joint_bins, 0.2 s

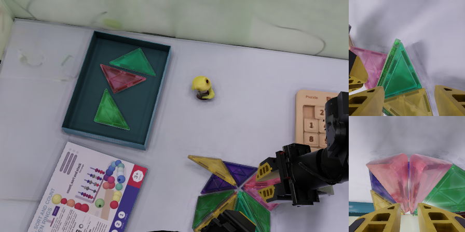R joints -2 95 52 -56 -35 73, 232 -141 53, -11 58 -81, -98 -21 -1, 16. L joints -73 84 38 -6 -11 54, 132 -96 61, 36 -52 -77, -71 38 -59, 49. Camera 56 -2 817, 35 4 -94, 11 -99 0

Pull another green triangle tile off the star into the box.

128 128 128 128 128 128 47 128 128 128 127 128 127 133
